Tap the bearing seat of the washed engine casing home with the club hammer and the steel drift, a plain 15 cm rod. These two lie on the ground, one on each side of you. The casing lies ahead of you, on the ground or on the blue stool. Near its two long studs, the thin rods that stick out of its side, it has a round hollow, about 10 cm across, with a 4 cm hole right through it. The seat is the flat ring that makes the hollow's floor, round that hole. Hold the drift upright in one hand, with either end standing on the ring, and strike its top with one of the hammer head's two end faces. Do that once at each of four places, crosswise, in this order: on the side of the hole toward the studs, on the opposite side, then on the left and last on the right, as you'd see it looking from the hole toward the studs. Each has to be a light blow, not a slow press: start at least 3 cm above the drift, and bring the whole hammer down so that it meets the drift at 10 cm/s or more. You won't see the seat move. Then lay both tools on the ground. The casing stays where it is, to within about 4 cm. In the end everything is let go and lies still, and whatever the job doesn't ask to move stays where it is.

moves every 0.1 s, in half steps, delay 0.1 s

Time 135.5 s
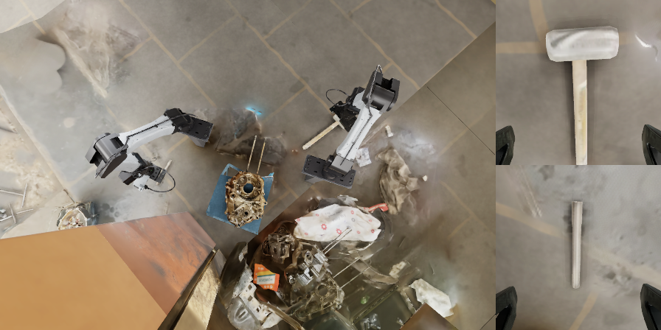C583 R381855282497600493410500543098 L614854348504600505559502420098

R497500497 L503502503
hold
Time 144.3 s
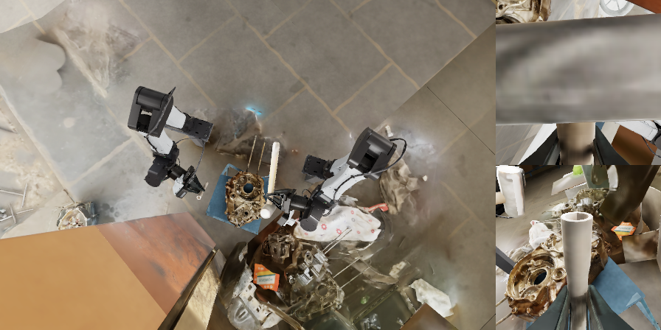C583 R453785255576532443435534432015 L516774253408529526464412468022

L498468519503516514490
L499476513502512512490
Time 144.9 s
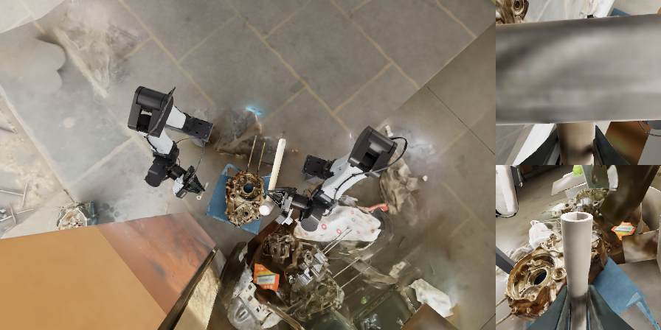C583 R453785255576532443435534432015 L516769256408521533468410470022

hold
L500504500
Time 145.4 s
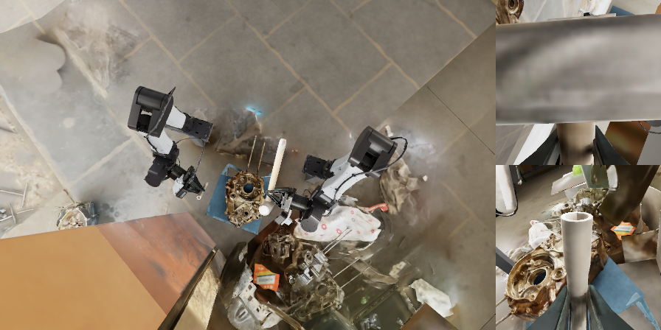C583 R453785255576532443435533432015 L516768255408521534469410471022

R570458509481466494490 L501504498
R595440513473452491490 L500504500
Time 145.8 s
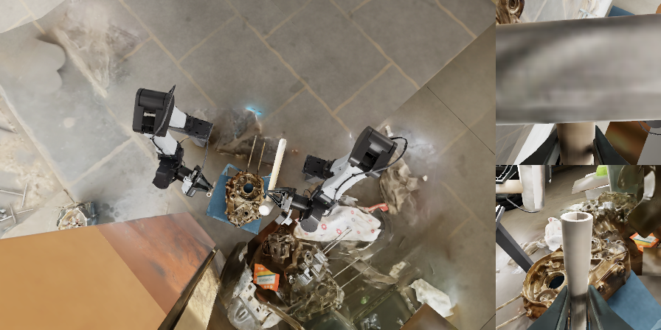C583 R465781257585527455449528419015 L516769255408521534469410471022

R633444531467432486490 L498496506497502503490
R634466538472432488490 L494488515493508506490
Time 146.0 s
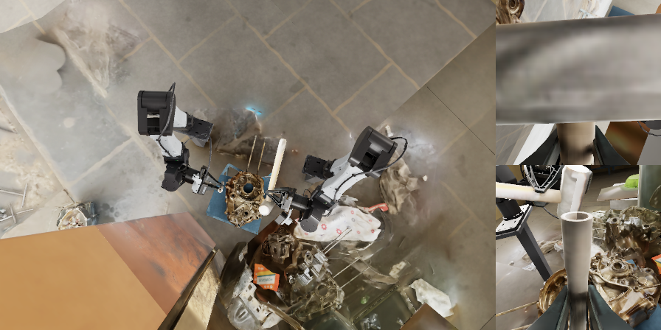C583 R476776259593520470466518408015 L516769255408521534469410471022

R622498541478438491490 L487474531485518515490
R607516535474444489490 L483462545478526521490
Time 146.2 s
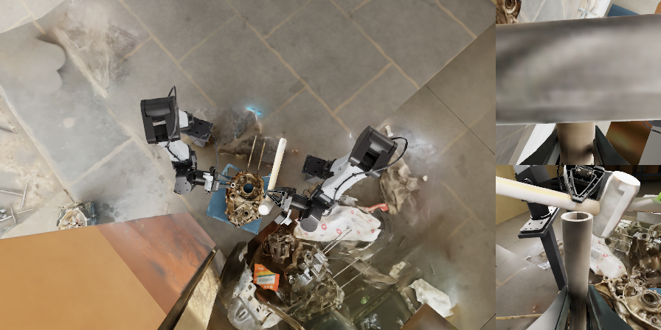C583 R487774263598516487485512402015 L515768256409520535470408474022

R574540525478458491490 L481450559473534528490
R547556518485470494490 L478442571471540533490
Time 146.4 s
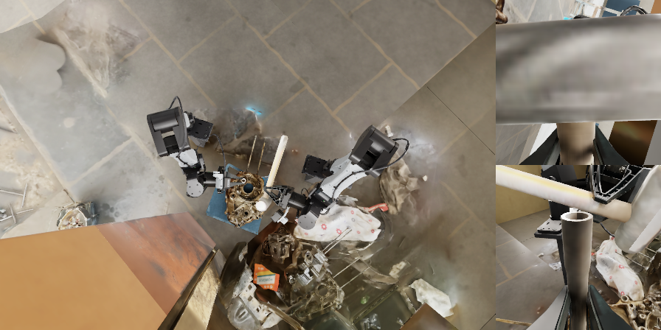C583 R496776266599513500499505400015 L513765260410518540473405482022

R523554508491482496490 L475442574470542535490
R514546504493490497490 L475446574473542532490
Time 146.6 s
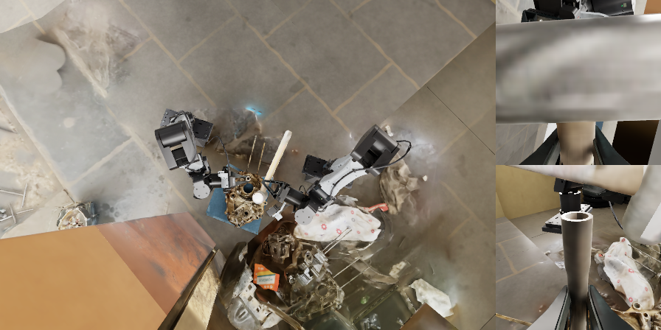C583 R499782267599512507506503400015 L511761266414513550481402493022

R509532499493494497490 L475462563479536524490
R507528499496494498490 L473474552482528521490
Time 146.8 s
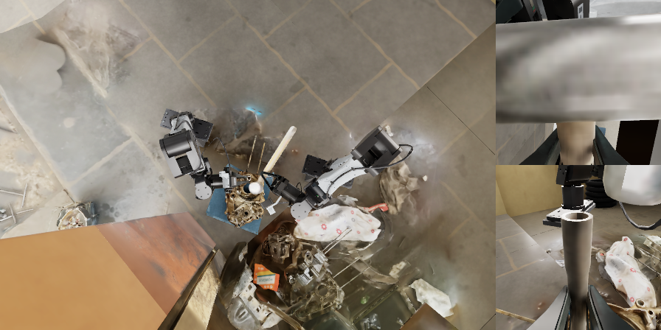C583 R499786268599512508508501400015 L510757273421510560488401501022

R507520499496494498490 L475488533487518514490
R508516497494496498490 L477500518493508506490
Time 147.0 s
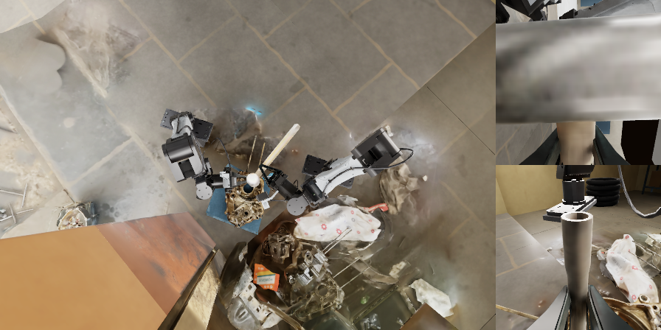C583 R499788268599512508508502400015 L509754277425508566495400506022

R507514499495496496490 L481506503
R507518499 L482506492496494498490
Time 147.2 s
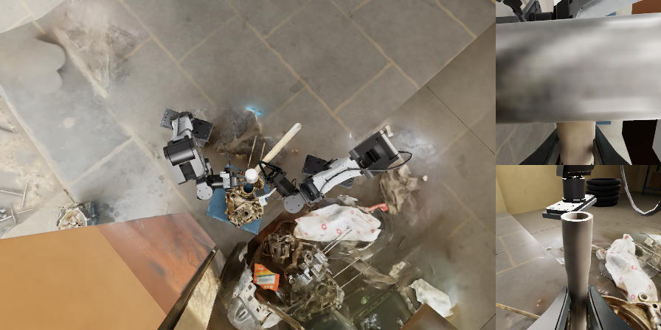C583 R499790268599512508508500400015 L508753280429507571498400507022

R507526499507500503490 L481504488496492498490
R507530499512502507490 L481504488496492498490
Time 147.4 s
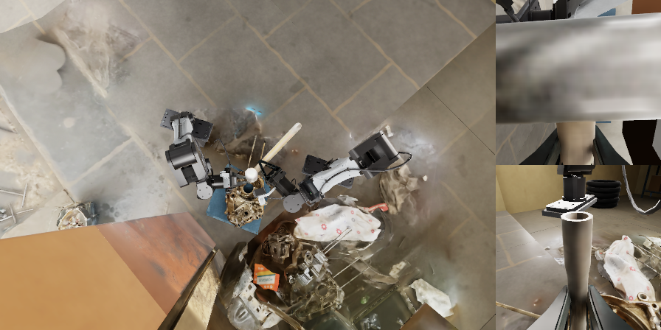C583 R500791268599511509509497400015 L508753281430507571498400508022

R506530496511504509490 L483506488496492498490
R503528497509506508490 L485508489497492497490
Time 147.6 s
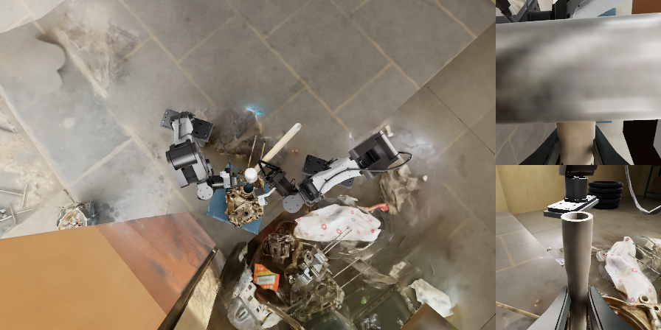C583 R500791268599510510510498401015 L507753281430507571499400508022

R503526497509506508490 L487508490497492497490
R503528497509508508490 L489506491498492499490
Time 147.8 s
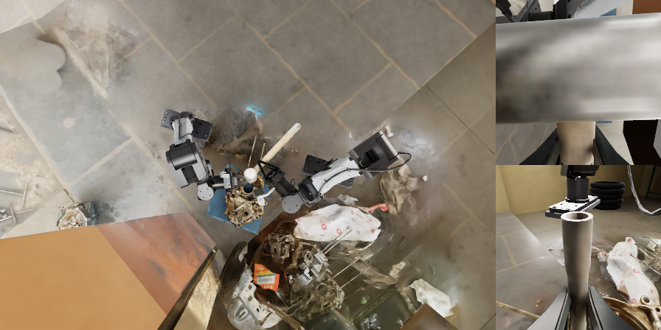C583 R500791268599510511511498401015 L507754280430508571498400508022

R503528497509508508490 L492502492497494501490
R503528499509508508490 L495502496
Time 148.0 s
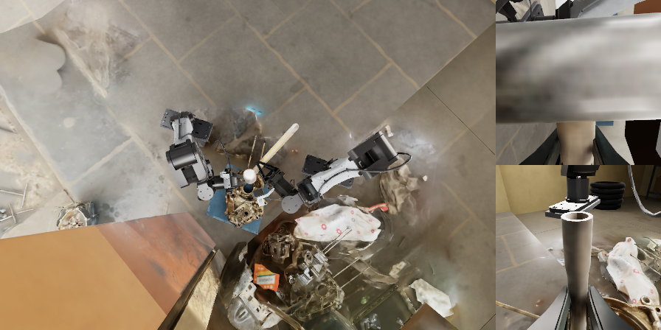C583 R500791268599510511511498401015 L506754280429508570498400509022

R503528499511508509490
R503528499511508509490
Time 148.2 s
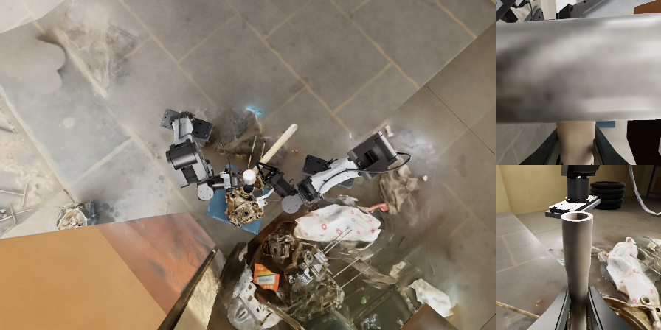C583 R500791268599510511511498401015 L506754279428508569498401510022

R503528499511508509490
R503528499509508508490
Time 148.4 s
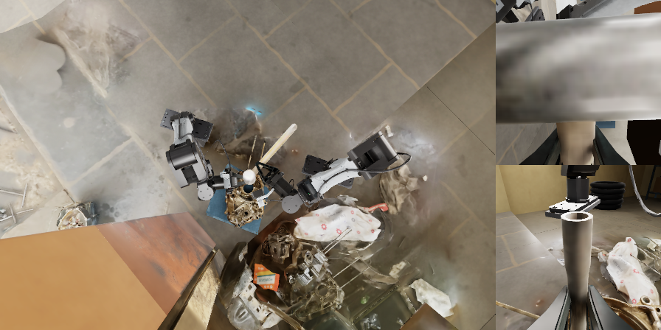C583 R500791268599510511511498401015 L505754279428508569498401510022

R503528499509508508490 L500544504
R503528499511508509490 L499586508
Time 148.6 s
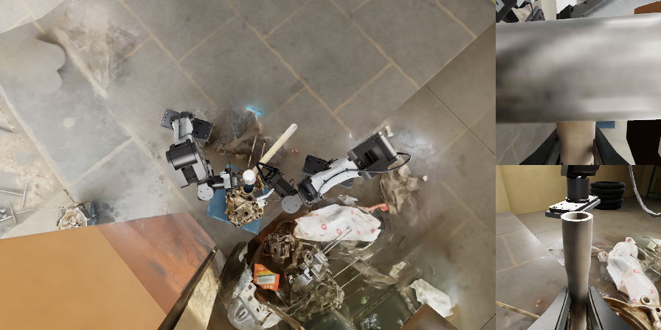C583 R500791268599510511511498401015 L505754279428508569500401511022

R503528499511508509490 L506630511507500490490
R503528499511508509490 L518656514513498480490
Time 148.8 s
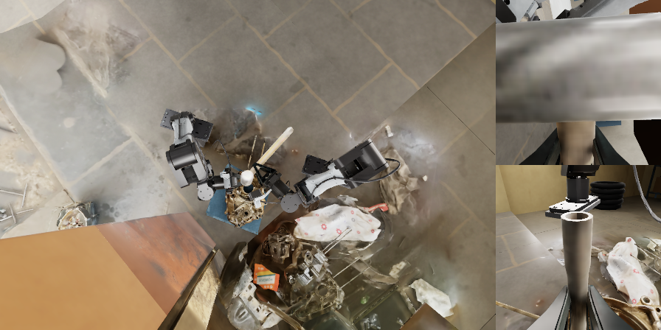C583 R500791268599510511511498401015 L503756278428506569507401515022

R503528499511508509490 L520562513513498480490
R503528497509508508490 L521470511512496477490
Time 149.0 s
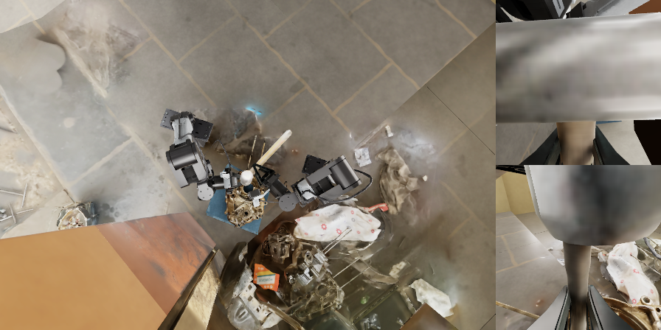C583 R500791268599510511511498401015 L503767279430505571510402516022

R503496499505504504490 L519420506517490470490
R501464498502502501490 L514388502504492491490
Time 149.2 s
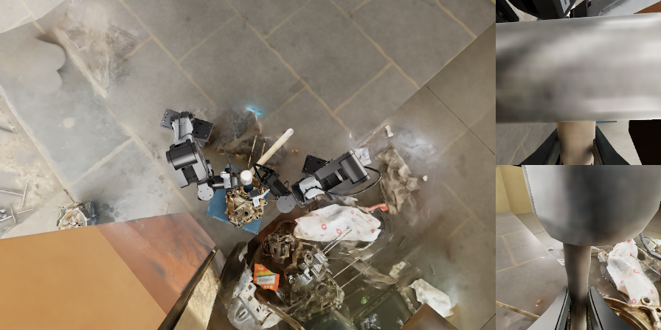C583 R500791268599510511511498401015 L504765280430508571497400509022

R498448488 L502390490493494510490
R497438477496506498490 L492404477490494518490
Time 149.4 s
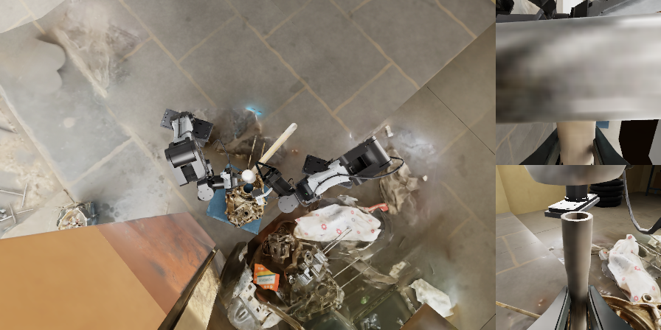C583 R500791268599511510510501401015 L505760280429511570490401505022

R488448438493514497490 L481442444493484512490
R478466404494522498490 L476470414498474506490
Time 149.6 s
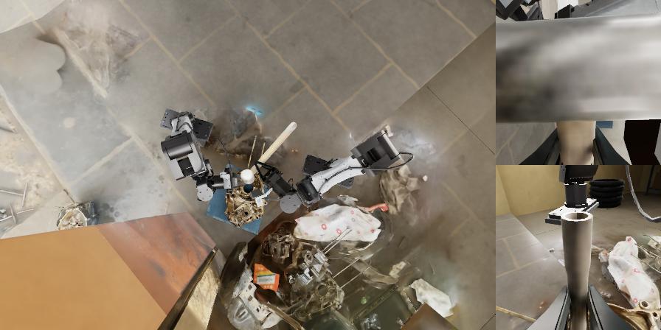C583 R500786267599511510510501400015 L504751279427509568495400508022

R476486398497524497490 L475490415498474504490
R483500414496520498490 L476506429499480502490
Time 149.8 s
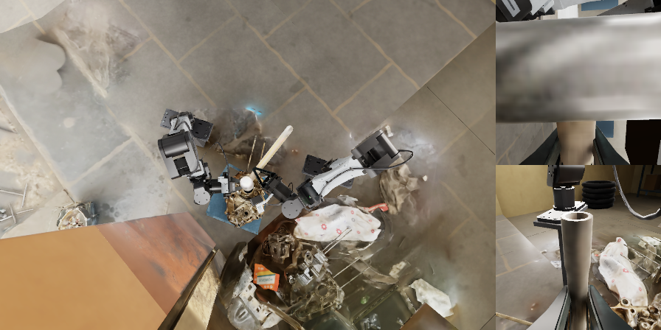C583 R498785262599511506506500400015 L503749274424509564496400508022

R491522450504512500490 L486518461499490502490
R495532472506508501490 L494524478
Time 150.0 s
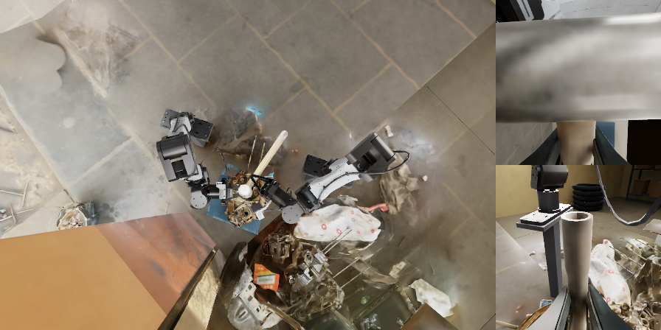C583 R497784254599510500500497400015 L500751267420509559495400508022

R498528480504506500490 L500520489
R499526482 L505524493
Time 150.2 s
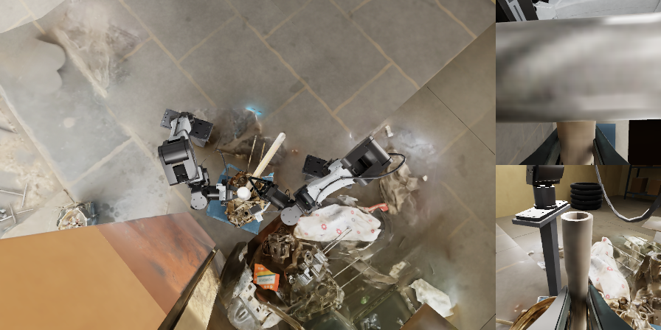C583 R497787254599510499499498400015 L499752266419508558497400509022

R497522481 L508520497
R497520481 L509518499
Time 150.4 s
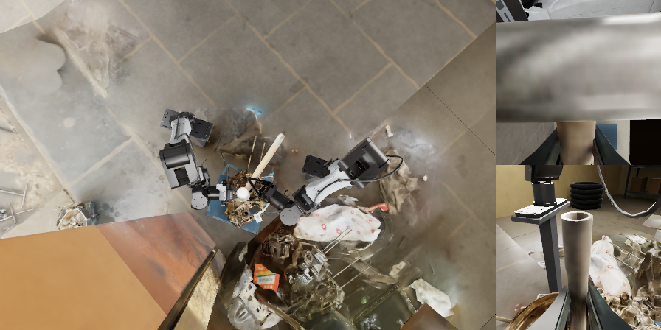C583 R497789254599510499499499400015 L499753265419508558497401510022

R499518482 L511514500
R499518482 L511514500
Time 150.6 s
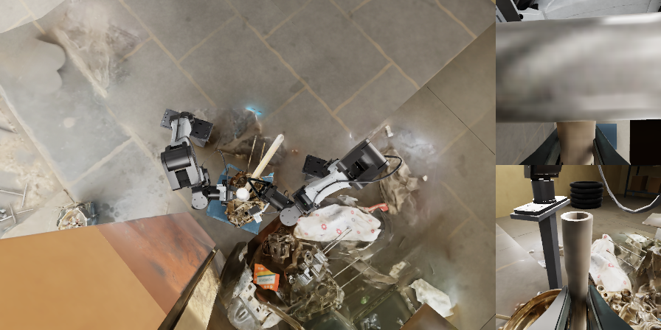C583 R497790254599510499499499400015 L498753265419508558498401510022

R499528482505506504490 L513514501
R498542484514510508490 L513512501
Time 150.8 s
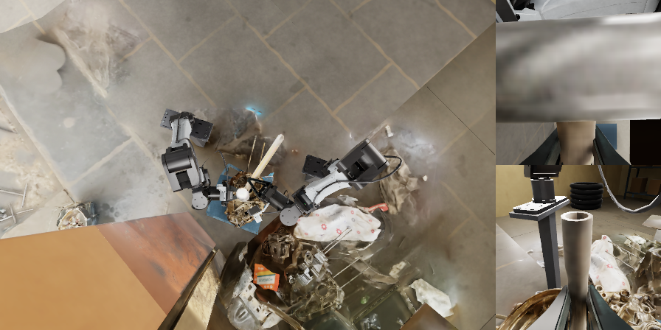C583 R497791253600509499499498400015 L498753265419508558498401510022

R497540486514512508490 L510510502
R497538488511512509490 L506506501
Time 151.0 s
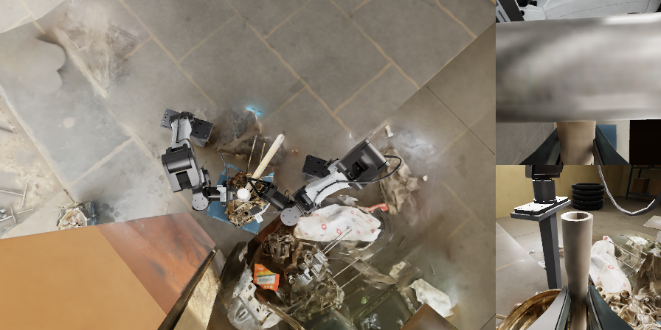C583 R497791253600509500500498400015 L499754265419508558497400509022

R497538488511512509490 L504502502
R497538488511512509490
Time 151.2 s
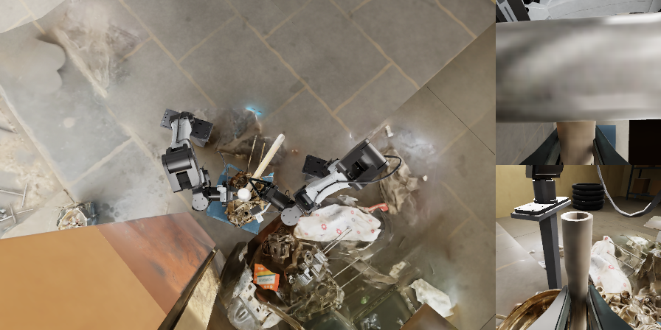C583 R497791253600509501501498400015 L500755265418508557496400509022

R497538488511514509490
R495538487511514509490
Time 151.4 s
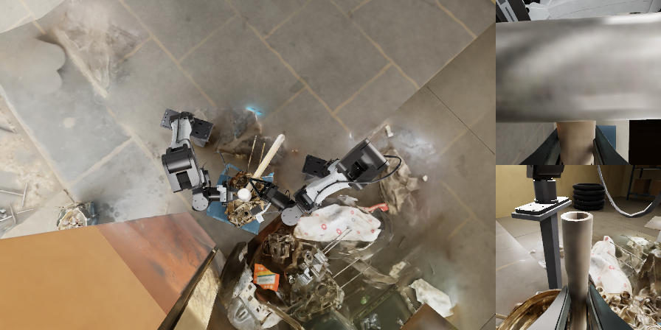C583 R497791253600509501501498400015 L500755265418508557496400509022

R495538487511514509490
R495538487511514509490
R495538487511514509490 L499538506
R495538487511514509490 L500580511
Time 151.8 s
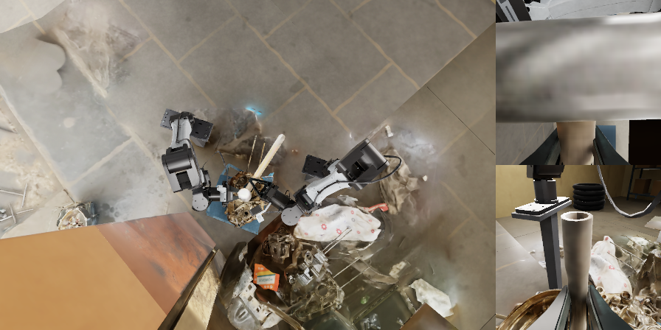C583 R497791253600509501501498400015 L500755265418507557498401510022

R495538487511514509490 L501620509506500492490
R495538487511514509490 L501638507512498483490
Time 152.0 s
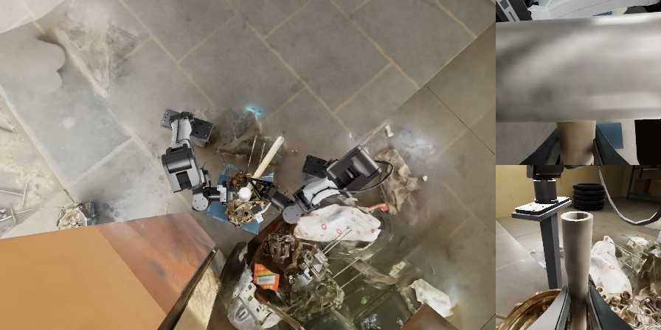C583 R497791253600509501501498400015 L500760265418506558503401514022

R495538487511514509490 L501546507510498487490
R495538487511514509490 L500470504514494482490
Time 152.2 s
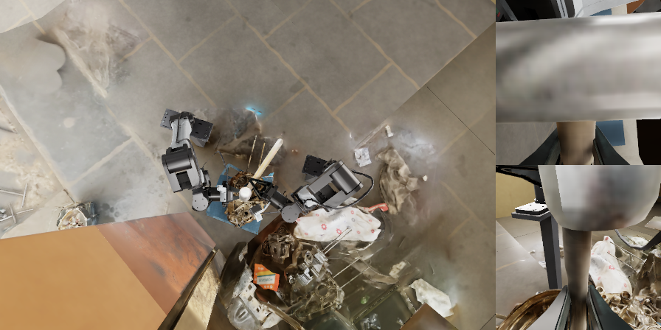C583 R497791253600509501501498400015 L500767265419505559505401516022

R495502487507510505490 L498424495517490477490
R494466489502508501490 L490390487507492490490
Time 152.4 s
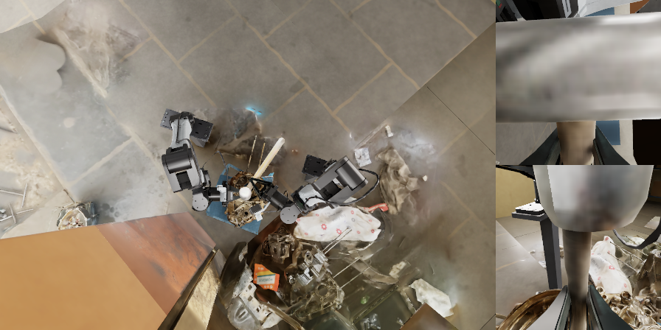C583 R497791253600509501501498400015 L501765266420508560497400509022

R492452494501508503490 L483386488492496508490
R488440502499506502490 L475394493484500517490
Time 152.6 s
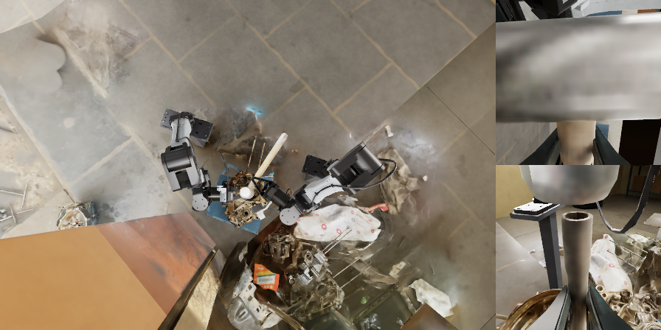C583 R497790253599510500500501400015 L501759267420510559490401503022

R477448518494504499490 L473430521490510513490
R464464537491504501490 L469456546495518507490
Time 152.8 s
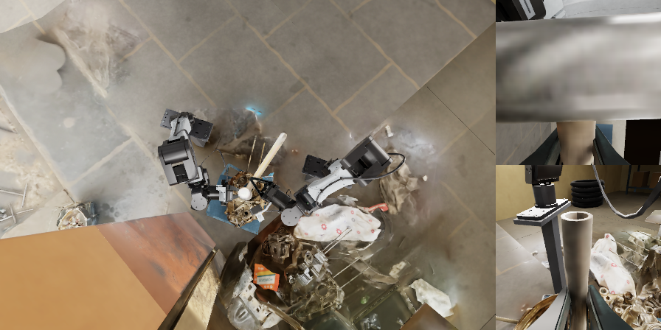C583 R496786254599511499499503400015 L500753266420509559494400506022

R467492542 L470476550495520507490
R474500535492500499490 L472486536495516507490
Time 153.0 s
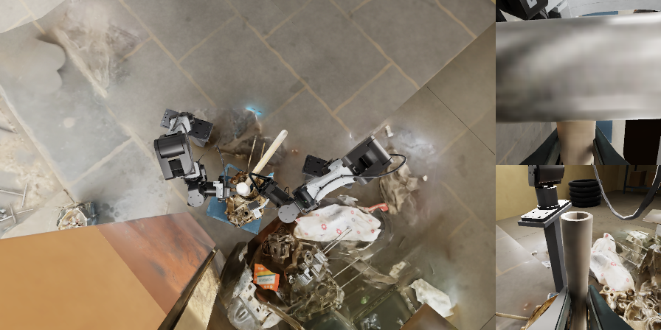C583 R493785258599512497497504400015 L499752271423509564495400507022

R486508518490498498490 L476502511496508505490
R491518507494498498490 L478510499
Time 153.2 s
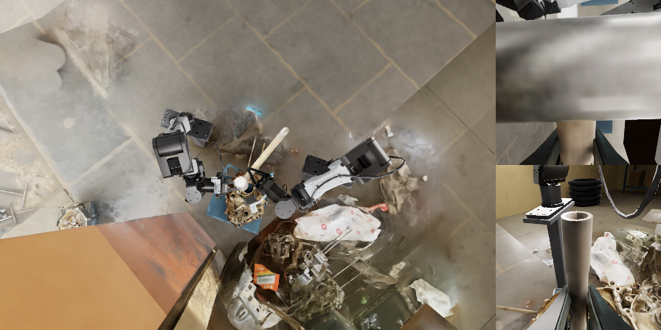C583 R491785260599512497497501400015 L498752274426508567496400508022

R496526505 L482510497496500505490
R497528503 L484510497496500505490
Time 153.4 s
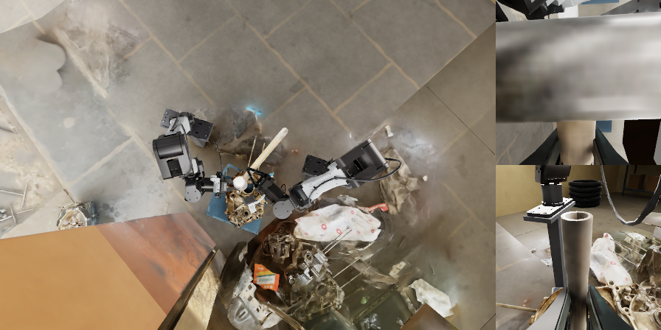C583 R491787261599512497497499400015 L497754274426508567496400508022

R496522500 L487506501
R496518498 L490506502
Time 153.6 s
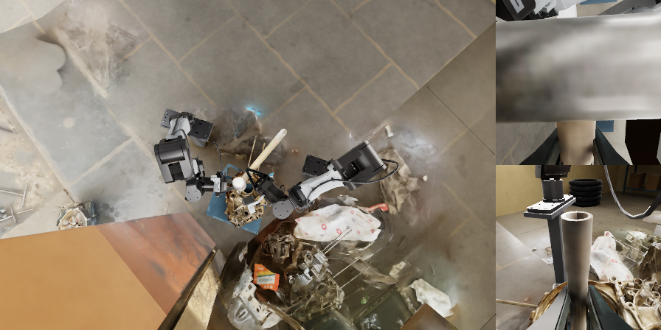C583 R491789261599512497497500400015 L497754273426508567497400509022

R498518495 L492500503
R499518493 L493500501
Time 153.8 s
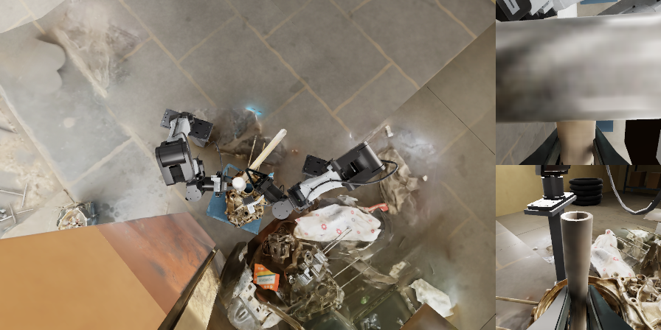C583 R491790262599512497497501400015 L497755273426508567497400508022

R499526491503502503490 L493500501
R498538490509508508490 L493500501
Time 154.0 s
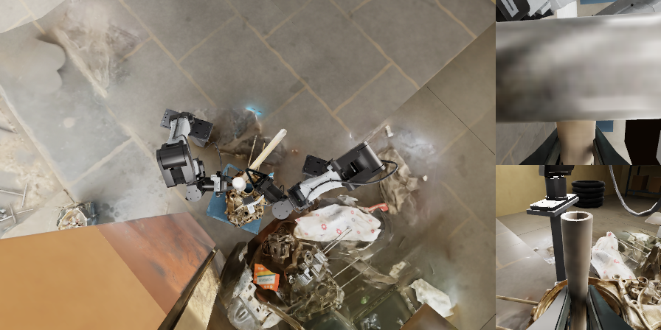C583 R491791262599510499499499400015 L497755274426508567497400508022

R498536488509510508490 L493500501
R498536490509512508490 L492498499
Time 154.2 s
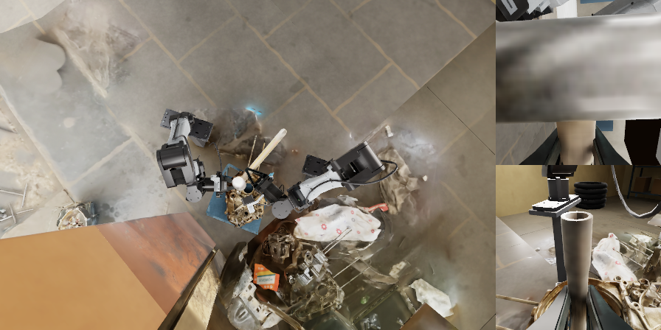C583 R491791262600510500501498400015 L497755274427508568497400508022

R496536489511512509490 L493498497
R496536489513512510490 L493496495
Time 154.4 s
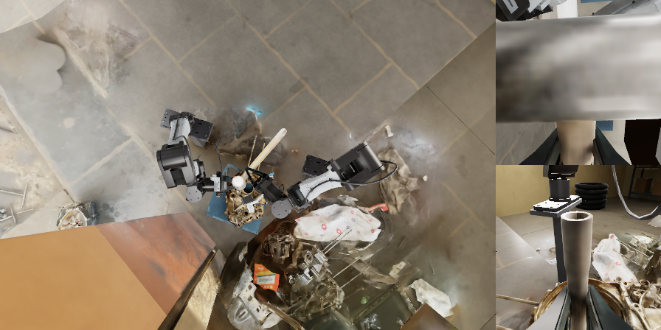C583 R491791262600509501501497400015 L496755274427508568496400508022

R497534488510514511490 L495496496
R497534488510514511490 L494494498
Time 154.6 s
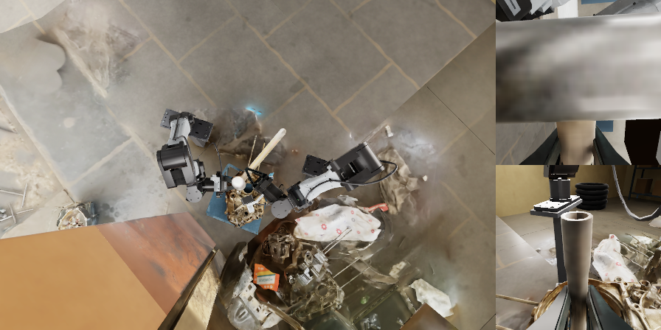C583 R491791262600509501501497400015 L496755274426509567496400508022

R497534488510514511490 L496494498
R497534488510514511490 L496494498
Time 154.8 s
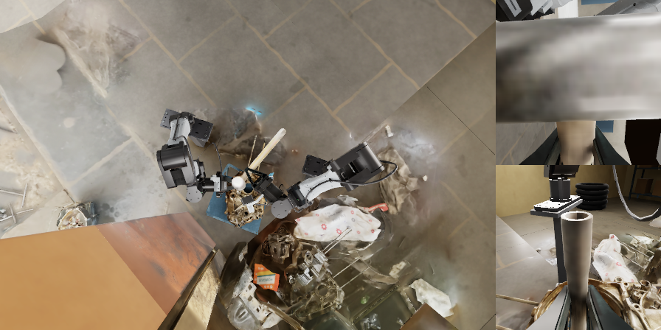C583 R491791262600509501502497400015 L496755274426509567496400508022

R497534488510514511490 L498494499
R495534487510514511490
